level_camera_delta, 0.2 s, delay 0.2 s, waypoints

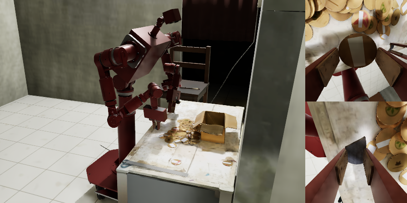R 25 784 1677, 9 98 15, 86 0 -50, 22. L 124 727 1814, -16 94 -31, -42 -35 -84, 55. Base. Head 0 70. Camera 841, 0 34 94, 100 0 0

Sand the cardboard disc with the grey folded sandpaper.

R516482518531500483478 L498476491489501506496 B500500499
